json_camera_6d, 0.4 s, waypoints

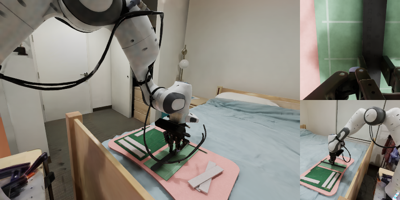R 118 256 660, -8 97 25, -73 -22 64, 26. Camera 458, 7 -96 -26
{"arm": {"position": [0.118, 0.256, 0.660], "rotation": [-0.676, 0.131, -0.725, -0.733, -0.224, 0.643], "gripper": 0.026}}

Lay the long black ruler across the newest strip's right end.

{"arm": {"position": [0.000, 0.204, 0.678], "rotation": [-0.669, 0.141, -0.730, -0.740, -0.218, 0.636], "gripper": 0.000}}
